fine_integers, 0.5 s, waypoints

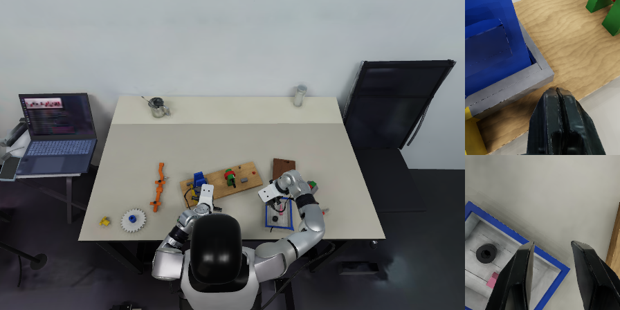R 288 -171 85, -5 41 -91, 85 50 18, 29. L 333 46 24, 76 -18 -62, -22 -98 2, 0. Camera -180 -18 1068, 57 -2 -82, 0 -100 2
28841,-17125,8487,-13744,-24970,-5037,2877,33320,4619,2386,27160,-2914,13106,0

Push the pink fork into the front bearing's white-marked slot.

27702,-20042,8248,-9017,-28293,-3139,3008,32571,4887,1229,27584,-3196,12562,0
